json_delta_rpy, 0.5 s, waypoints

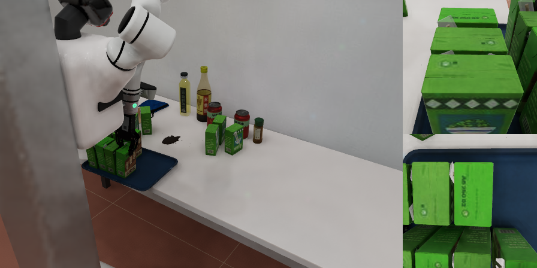R 148 -7 106, -15 7 -99, 0 -100 -7, 33. L 195 148 14, 0 -72 -69, -100 1 0, 0. Camera -659 -744 788, 75 42 -51, 49 -87 0

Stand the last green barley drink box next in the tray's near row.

{"right": {"position": {"x": 0.0, "y": 0.0, "z": -2.0}, "rotation": {"roll": 0.0, "pitch": 0.2, "yaw": 0.0}, "grip": 0.78}, "left": {"position": {"x": 0.0, "y": 0.2, "z": 0.2}, "rotation": {"roll": -0.1, "pitch": 0.1, "yaw": 0.1}}}
